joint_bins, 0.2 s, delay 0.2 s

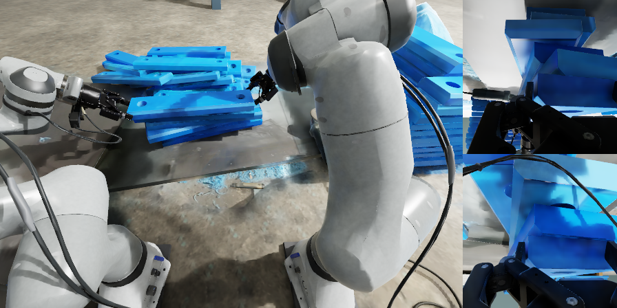R joints 33 39 -45 -93 67 83 -137, 597 -102 176, -26 72 -64, -94 -34 0, 88. L joints -72 -51 98 -130 1 132 97, 512 375 178, 26 -72 -64, 94 34 0, 88. Camera -117 -5 658, 64 -2 -77, -2 -100 1

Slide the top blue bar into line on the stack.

128 126 127 125 128 130 128 255 120 127 132 135 129 125 127 255
